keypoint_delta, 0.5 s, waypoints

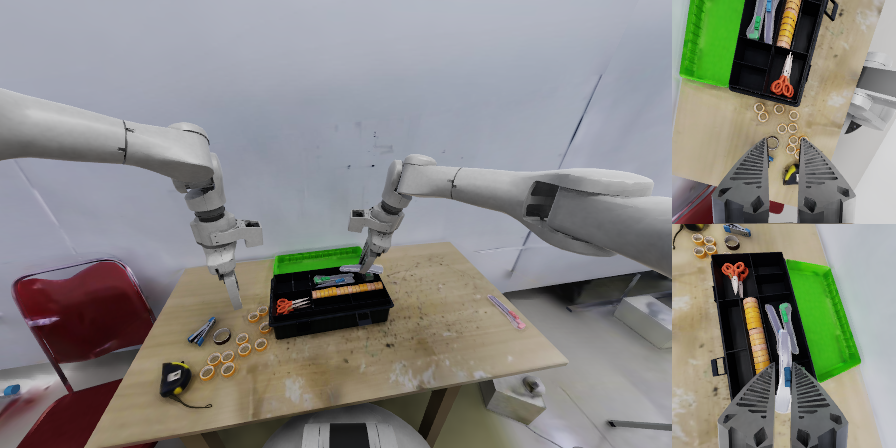R 82 520 624, -24 96 17, 5 -16 99, 26. L -266 485 465, 0 100 0, 42 0 -91, 57. Base. Camera 672, 0 50 87, 100 1 0

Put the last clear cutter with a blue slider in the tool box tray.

R417507510502499505485496495 L500500501503500493499502501 B500500499
